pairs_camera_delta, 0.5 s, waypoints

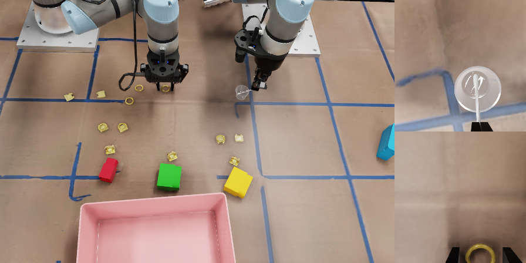R -96 -137 979, -6 49 87, -100 0 -6, 36. L 170 -130 946, -12 48 87, 16 -85 50, 2. Camera 804, 6 -49 -87

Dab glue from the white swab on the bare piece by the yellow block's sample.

R: position x=+0 y=+0 z=+0 rotation rx=+0.1 ry=-0.1 rz=-0.4 grip=-6 | L: position x=+0 y=+1 z=+3 rotation rx=+0.3 ry=-0.8 rz=+0.5 grip=-2
